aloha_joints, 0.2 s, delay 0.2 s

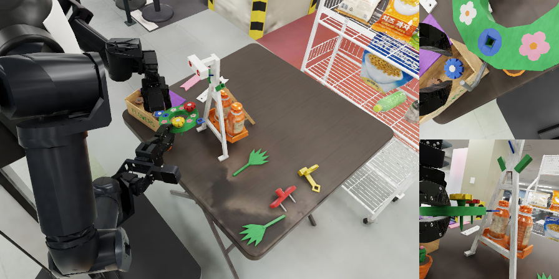R joints 19 -28 55 -95 -90 -33 21, 303 -21 8, 88 46 -13, 0 -26 -97, 16. L joints -40 36 -87 -103 -49 48 -79, 350 143 -71, 9 15 -98, -87 49 0, 48. Camera -38 -644 820, 39 49 -78, 78 -63 0
[-0.697, 0.621, -1.516, -1.805, -0.864, 0.838, -1.377, 0.51, 0.333, -0.489, 0.957, -1.661, -1.578, -0.570, 0.366, 0.17]

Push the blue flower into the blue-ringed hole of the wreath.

[-0.683, 0.612, -1.512, -1.766, -0.847, 0.819, -1.342, 0.52, 0.333, -0.489, 0.957, -1.661, -1.578, -0.570, 0.366, 0.00]
